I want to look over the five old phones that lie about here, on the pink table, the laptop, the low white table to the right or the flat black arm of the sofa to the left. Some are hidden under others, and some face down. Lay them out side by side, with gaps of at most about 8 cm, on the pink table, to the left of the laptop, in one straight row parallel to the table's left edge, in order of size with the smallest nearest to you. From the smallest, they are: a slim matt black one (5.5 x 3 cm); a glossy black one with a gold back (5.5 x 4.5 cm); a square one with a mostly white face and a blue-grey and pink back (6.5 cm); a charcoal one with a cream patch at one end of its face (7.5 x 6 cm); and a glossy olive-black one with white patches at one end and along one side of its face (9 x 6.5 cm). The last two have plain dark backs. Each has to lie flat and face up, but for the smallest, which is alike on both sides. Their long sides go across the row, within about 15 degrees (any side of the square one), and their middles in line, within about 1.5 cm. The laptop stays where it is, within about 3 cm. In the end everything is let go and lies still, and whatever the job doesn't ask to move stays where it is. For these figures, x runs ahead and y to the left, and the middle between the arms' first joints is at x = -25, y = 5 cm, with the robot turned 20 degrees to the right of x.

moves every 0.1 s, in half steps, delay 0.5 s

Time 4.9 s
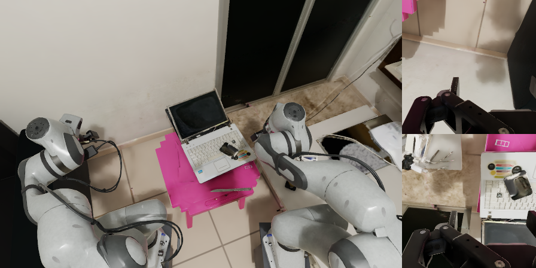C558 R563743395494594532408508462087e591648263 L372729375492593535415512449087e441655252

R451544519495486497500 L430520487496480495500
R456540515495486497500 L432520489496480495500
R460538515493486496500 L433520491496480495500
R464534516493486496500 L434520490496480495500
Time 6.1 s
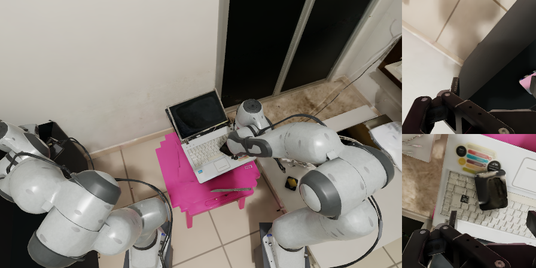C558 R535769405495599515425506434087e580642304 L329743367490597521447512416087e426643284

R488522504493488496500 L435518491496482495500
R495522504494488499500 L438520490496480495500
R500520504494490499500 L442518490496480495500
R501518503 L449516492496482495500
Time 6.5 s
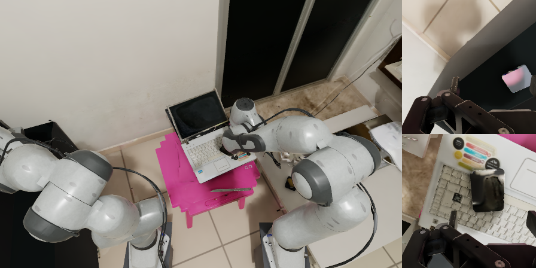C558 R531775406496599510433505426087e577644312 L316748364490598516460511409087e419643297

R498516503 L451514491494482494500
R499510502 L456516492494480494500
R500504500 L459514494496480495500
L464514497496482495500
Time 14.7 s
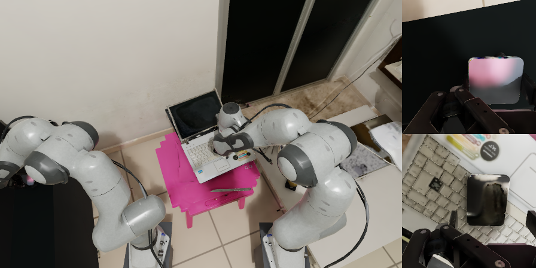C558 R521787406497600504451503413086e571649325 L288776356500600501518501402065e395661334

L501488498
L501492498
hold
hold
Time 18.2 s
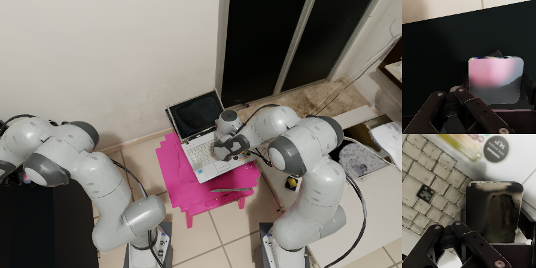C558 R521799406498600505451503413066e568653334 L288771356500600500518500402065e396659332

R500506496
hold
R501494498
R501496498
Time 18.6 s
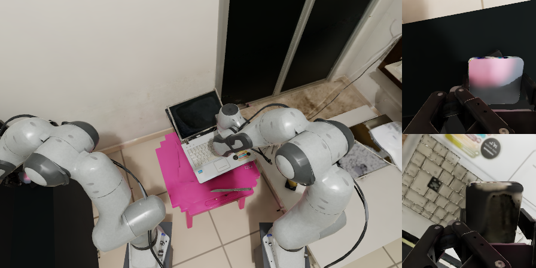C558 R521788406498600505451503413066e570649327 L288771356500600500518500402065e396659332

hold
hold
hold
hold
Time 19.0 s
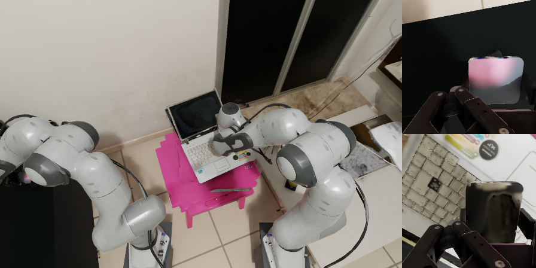C558 R521788406498600504451503413066e571649326 L288771356500600500518500402065e396659332

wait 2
R478500501500492500490
R457500504500484500490
R435502510498482499490
R432504512498482499490
R429504513499482497490
R431502509499480497490
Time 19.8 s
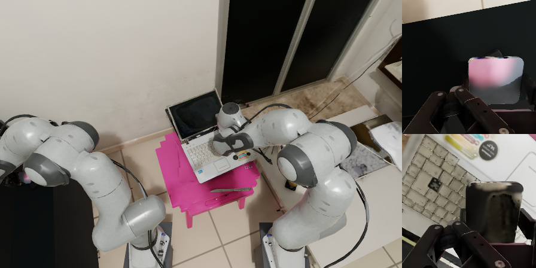C558 R520787405497600505452503412066e571649326 L288771356500600500518500402065e396659332

R430502511499480497490
R432504512498482499490
R432504512499482497490
R430504511499482497490
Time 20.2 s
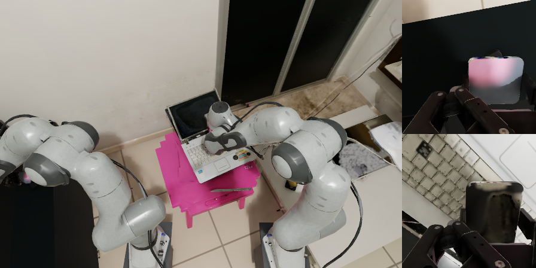C558 R508787406497600503464502407066e567651330 L288771356500600500518500402065e396659332

R430502511501482498490
R430504511498480499490
R432504512499480497490
R429504513499482497490
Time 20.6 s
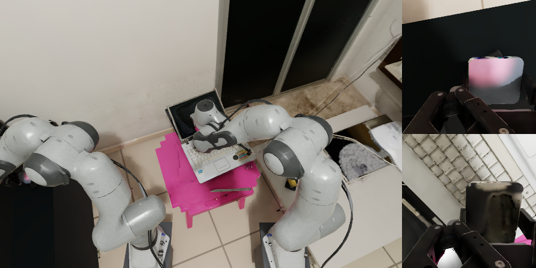C558 R495787408497600503476502403066e563655334 L288771356500600500518500402065e396659332

R430504511501482498490
R430504511498482499490
R431504514499482497490
R431504514499482497490
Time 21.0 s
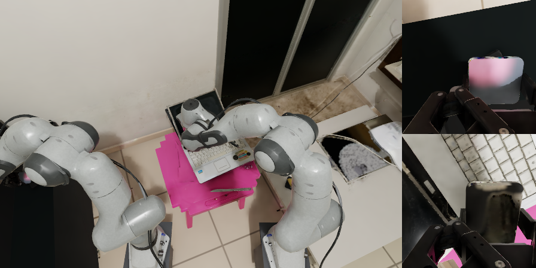C558 R479788409498600501492501400066e556661340 L288771356500600500518500402065e396659332

R430508511501480498490
R431512509501480498490
R436526512499482497490
R439536512499482497490
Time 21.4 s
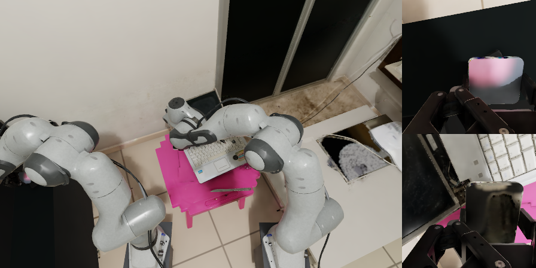C558 R466788410498600501504501400066e550667344 L288771356500600500518500402065e396659332

R458550511501482498490
R477552507501484498490
R491542504501490498490
R492532505
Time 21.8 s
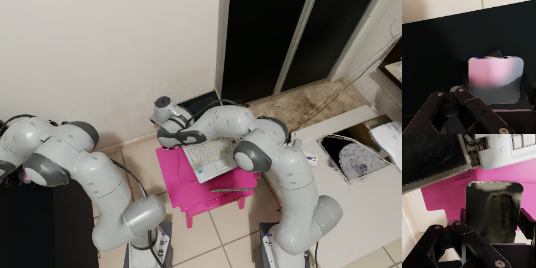C558 R450790412498600500521500402066e542678348 L288771356500600500518500402065e396659332

R496528502
R499528502
R500524504
R498518503
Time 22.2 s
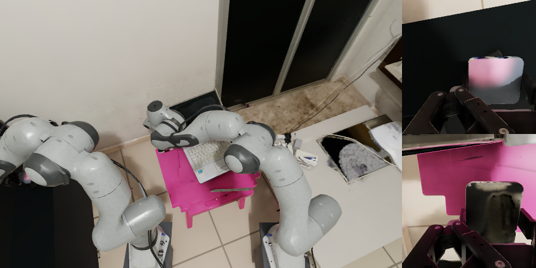C558 R443799413499600499532499405066e536689351 L288771356500600500518500402065e396659332

R498516503
R498514503
R498516503
R499516502
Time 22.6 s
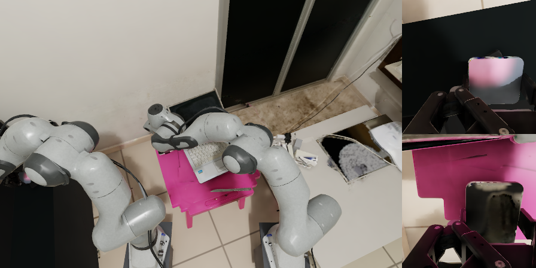C558 R443804413499600499533499406066e535692352 L288771356500600500518500402065e396659332

R499516502
R498510503501500498514
R498504503501500498514
R499504502501500498514
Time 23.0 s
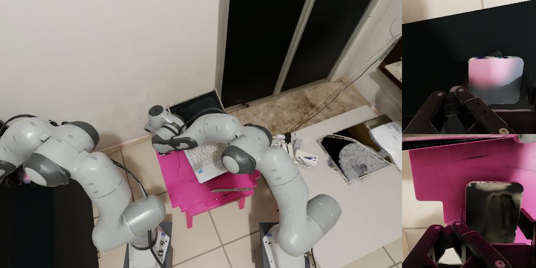C558 R442807413499600499533499406066e535694352 L288771356500600500518500402065e396659332

R500506500501500498508
R500506500
R500506500
hold
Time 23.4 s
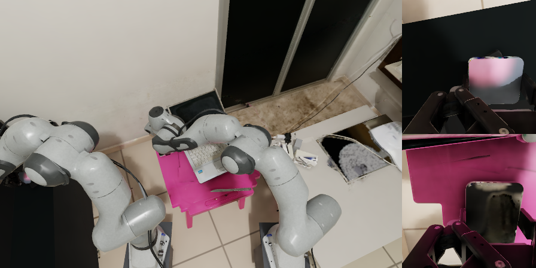C558 R442809413499600499533499406069e534695352 L288771356500600500518500402065e396659332

hold
hold
hold
hold
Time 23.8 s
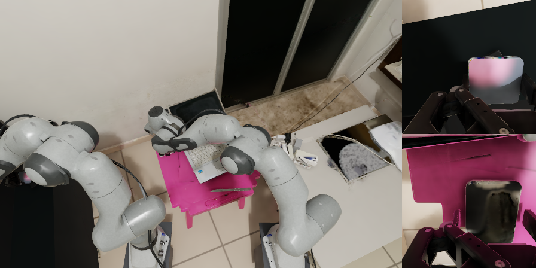C558 R442809413500600499533499406080e534695352 L288771356500600500518500402065e396659332

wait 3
R500486500499500502500 L516500505501500494490
R500474500496502502500 L531498507505500489490
R501466498495504504500 L550496514506500487490
R502468497493504503500 L562496514506500487490
R502468497490506505500 L571498518506500487490
R503464495486508508500 L569496517505500489490
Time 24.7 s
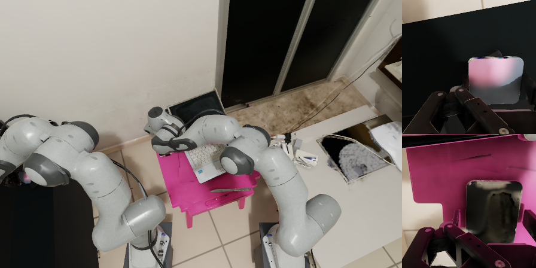C558 R442809413500600499533499406080e534695352 L288771356501600500518500402065e397659331

R503460499484510511500 L569496514505500489490
R502462497485510509500 L569498514504500486490
R502466492485508509500 L568498516504500486490
R504464493485508509500 L567496518506500487490
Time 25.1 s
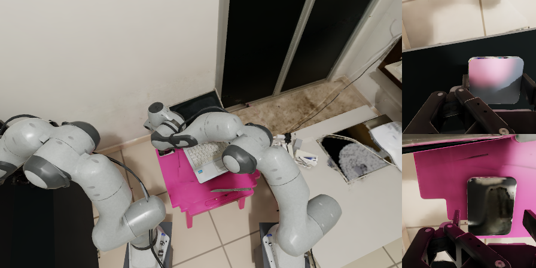C558 R442804414498600497531498405080e535693352 L297770358509600503518502402065e399657329

R508462495485510509500 L568496519505500489490
R509464496483510508500 L568496516506500487490
R514470492485510509500 L568496516506500487490
R522474495485510509500 L567496518506498487490
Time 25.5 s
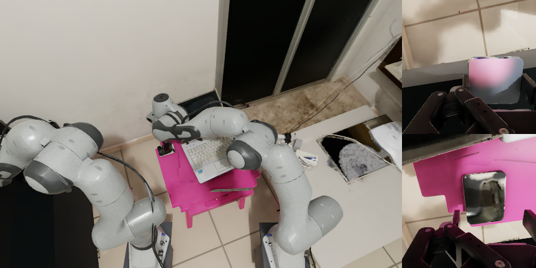C558 R442795413491599487523489403080e539690354 L314769362520598507519503402065e404652324

R529476495485510509500 L569496517506498487490
R526474492485510509500 L567496518506500487490
R527476491485508509500 L568496519506500487490
R529480492486508510500 L567496518505500489490
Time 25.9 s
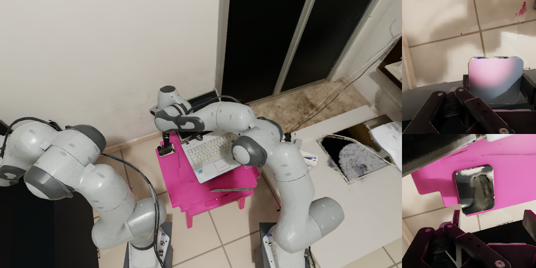C558 R444788413484596477516480403080e544688356 L328768365529595510519504402065e408649320

R530480493485510509500 L568496519505500489490
R530480493485510509500 L567496518506498487490
R529480492486510510500 L567494518506498487490
R531482491486510510500 L567496518506500487490
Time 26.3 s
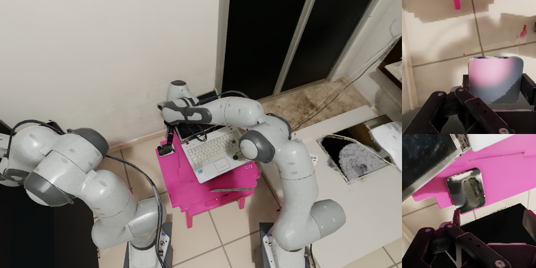C558 R448784413477593470511472405080e549684358 L340767368537592513520506402065e411647316

R533484492486510510500 L568496519506500487490
R530484493485510509500 L568496519506500487490
R530482493485510509500 L567494518506498487490
R530482493485510509500 L568494519506498487490
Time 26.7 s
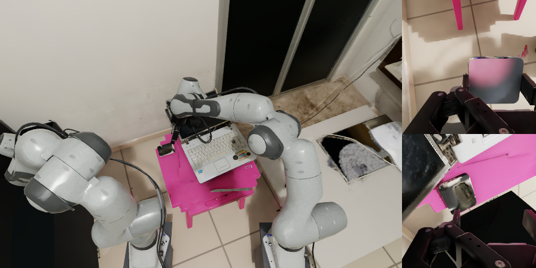C558 R454780412469587462506462408080e556681359 L355767372546588516520507402065e414645311

R530482493488510509500 L567496518506500487490
R531484491488510509500 L567496518506500487490
R531482491486510510500 L567494518506498487490
R530482493485510509500 L567494518506498487490
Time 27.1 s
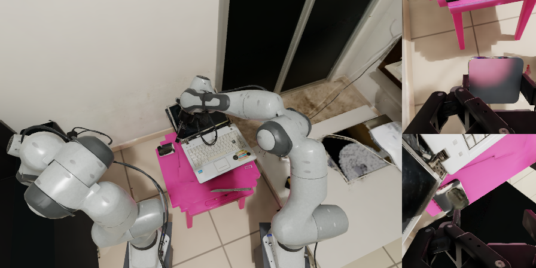C558 R461776411460580456501452412080e564677359 L371766375555581519521508403065e417644307

R531484496485510509500 L568496519505500489490
R528484493486510510500 L567496520505500489490
R529486492486512510500 L568496519506498487490
R529486492488512509500 L567494518506498487490
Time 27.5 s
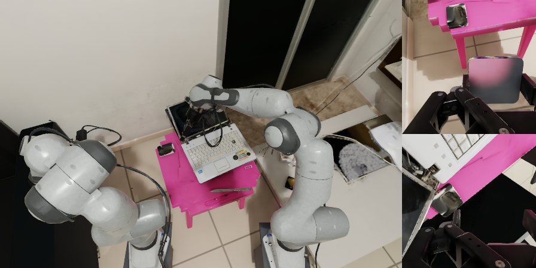C558 R467773410452573451497443418080e570675359 L385765379563575522522510403065e419643304

R526486492488510509500 L567496518506500487490
R523484493485510509500 L567494520506500487490
R522486495485510509500 L567496518506498487490
R524488496486510510500 L567496518506498487490
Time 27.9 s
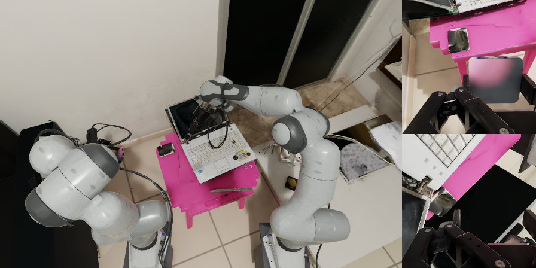C558 R473771410444565448495435424080e576673359 L397764382569569523522510403065e420643302

R520488494488510509500 L567496518507498488490
R520488494486512510500 L566496519506498487490
R519488495486512510500 L567496518505498489490
R519490495486510510500 L566496519505500489490
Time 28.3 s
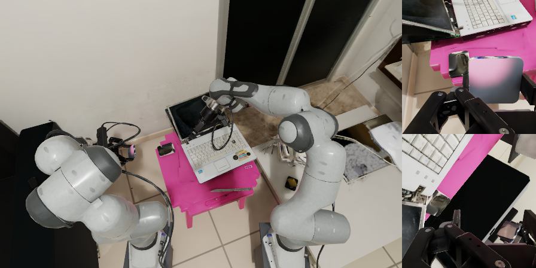C558 R479768409436555447493426433080e582672359 L413763385576560526524511404065e422642300

R518490494486510508500 L567496520506500487490
R517488496486510508500 L566496519506498487490
R517488496486512508500 L567498518506498487490
R517488496486512510500 L567498518506498487490
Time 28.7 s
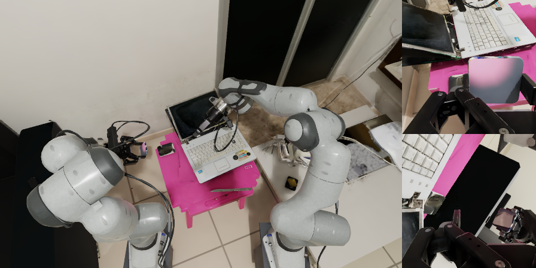C558 R483766409429547447493420440080e586671359 L426762388580552528525512404065e423642300

R513490494486512510500 L566498519506498487490
R513492494488510509500 L563498520506500487490
R512492496488510509500 L561496519506500487490
R512490496485512509500 L558498517506498487490
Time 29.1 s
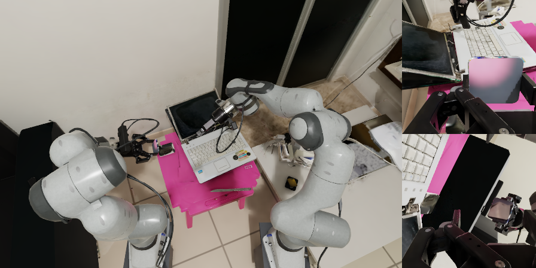C558 R487764409422535448494413450080e591672359 L442760392586543530527513404065e424642302

R512490496485512509500 L552498515506498487490
R512490496488512509500 L550498514506498487490
R506490494488512509500 L543500515506500487490
R504490490486512508500 L540500515505500489490
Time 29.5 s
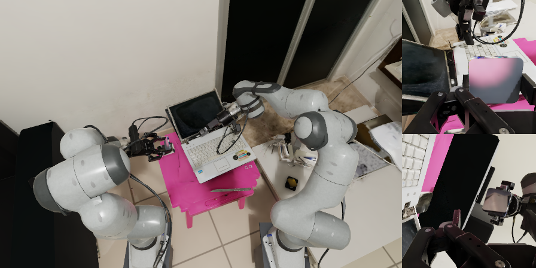C558 R490762408416525452495409460080e595672358 L456759395589533531528514405065e425642306

R502492489486510508500 L535500515506498487490
R501490494488510509500 L534498514506498487490
R496494495488510509500 L530500512504500486490
R493498493490510508500 L528500512504500486490
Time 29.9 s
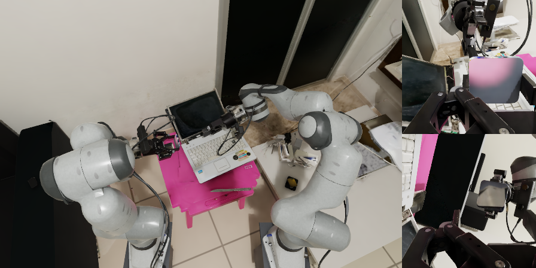C558 R492760408411515457498405470080e598672358 L466759397592523532529515406065e427643312

R490498494491508506500 L525500513506498487490
R490498496492508505500 L521502508505498489490
R494498499496504502500 L512500507504498493490
R497500498 L509500508503500495490
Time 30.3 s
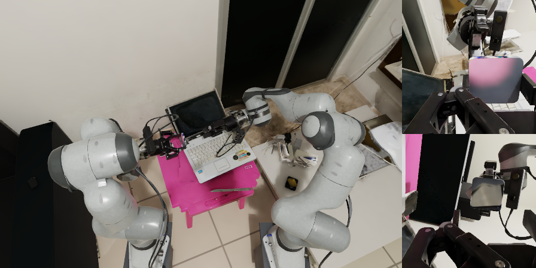C558 R493758406408506462502402480080e601672357 L474758399594513533531515406065e428645320

R497500498 L512500507501500494490
R495500497 L514502508501500494490
R493502496 L514504508
R492502498 L512500507
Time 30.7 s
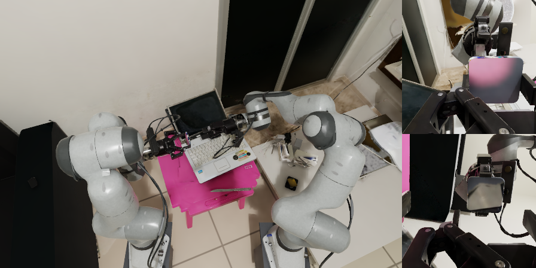C558 R491758406406500466505401486080e602673358 L479758401594504533532515407065e429647327

R494502499 L510500506
L504502505
hold
hold
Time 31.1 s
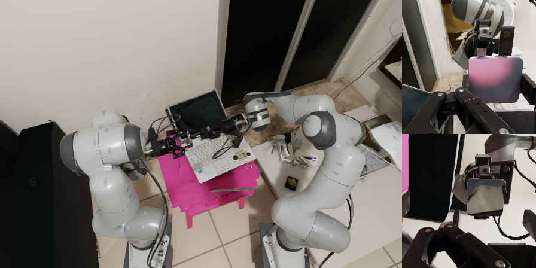C558 R490758405406500466506401486080e602673358 L481758402594500533533515407065e430649330

hold
hold
hold
hold
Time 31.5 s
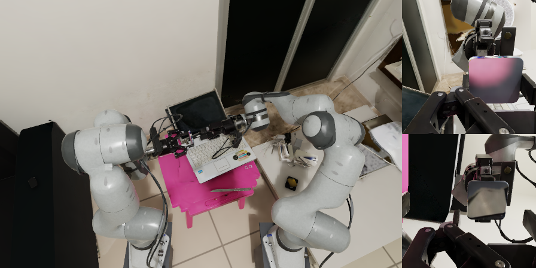C558 R489758405406500466505401486080e602673358 L483758402594500533533515407065e430649331

hold
R480500490498502499500
R460502480
R454504476
R461502483
R478498494
R484500495
R490500496498500499460
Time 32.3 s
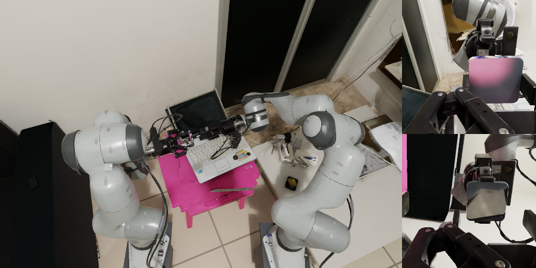C558 R488758405406499467505401486080e602673358 L483758403594500533533515407065e430649331

R496500500498500499460
R499500502500500500460
R502500501500500500460
R500500500500500500460
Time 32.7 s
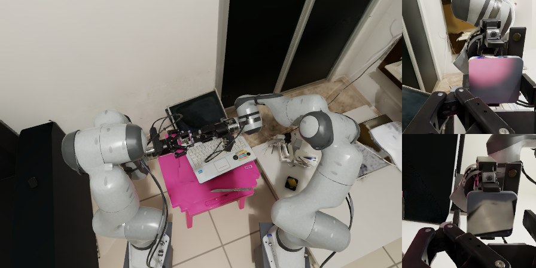C558 R480758401405500468505401487080e598673359 L483758403594500533533515407065e430649331

R500500500500500500460
R500500500500500500460
hold
hold
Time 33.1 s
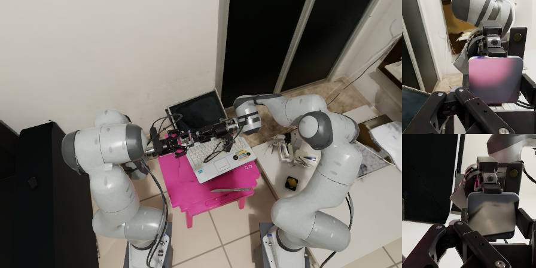C558 R479758400405500468505401487063e598673359 L483758403594500533533515407065e430649331

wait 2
L500500500500500500521
L500500500500500500521
L498500499500500500521
L498500499500500500514
R521500508500500496490 L476500490501500503505
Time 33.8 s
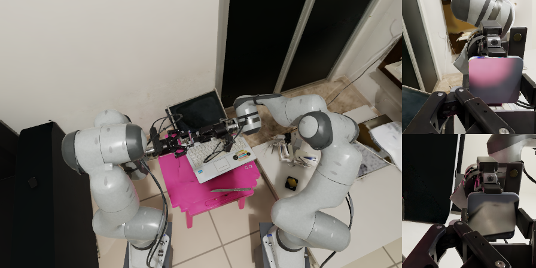C558 R479758400405500468505401487063e598673359 L483758403594500533533515407065e430649331

R543500515502500492490 L454500483
R533514499506500478490 L434498478501504506500
R506530475508502468490 L434498478502510508500
R471540459511502460490 L434500481502512513500
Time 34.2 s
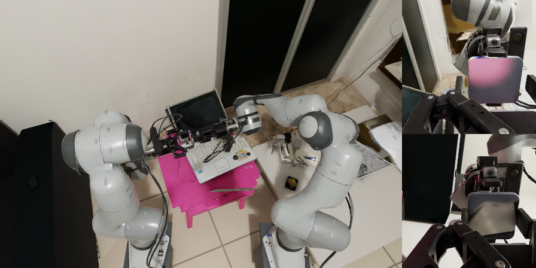C558 R479758400405500468504401487063e598672358 L483758403594500533533515407082e430649331

R462532462510502461490 L432498484502510513500
R467530470509504463490 L432500484502508513500
R471532470509504463490 L432502484501508510500
R468532468509504463490 L432502484501510510500
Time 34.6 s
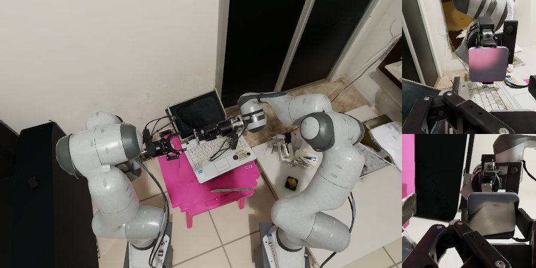C558 R485761402406511469494401484063e597668354 L473758400595503532531516406085e427648329

R465530469510502461490 L432502484501510510500
R469532469511502462490 L431502486502510513495
R471532470511502462490 L434502485501510510495
R471532470510504461490 L434500485501510510495
